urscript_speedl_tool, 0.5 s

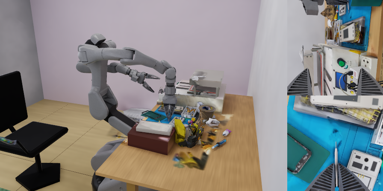R 184 782 1686, 0 100 -1, 99 0 -15, 5. L 103 646 2018, 88 36 -30, -34 93 12, 119. Camera 805, 0 34 94, 100 0 0

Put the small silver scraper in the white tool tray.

speedl(in_tool([0.000, 0.000, -0.038, 0.00, 0.00, 0.00]), a=5) # right
rq_move(255) # right
speedl(in_tool([0.000, 0.000, 0.000, 0.00, 0.00, 0.00]), a=5) # left
rq_move(3) # left
